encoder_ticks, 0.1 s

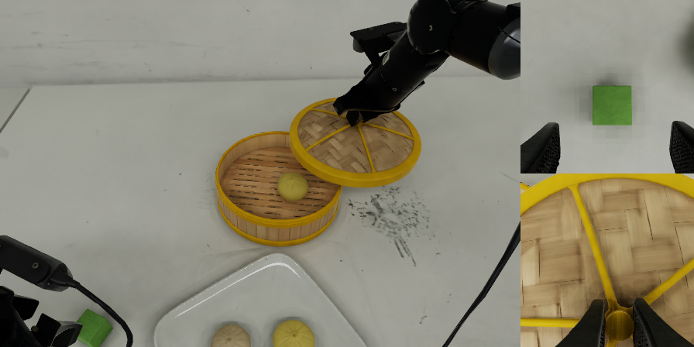R joints 17 120 -107 4 54 -8, 498 -117 151, 41 20 -89, 43 -90 -1, 14. L joints 22 53 -23 -32 48 68, 192 288 108, 45 -22 -87, -44 -90 0, 60. Camera 14 47 526, 69 -1 -72, -2 -100 -1
2242,3411,826,2092,2667,1960,14,2300,2650,1783,1687,2599,2820,60

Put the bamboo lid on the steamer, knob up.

2339,3425,786,2059,2682,2017,0,2300,2650,1783,1687,2599,2820,60
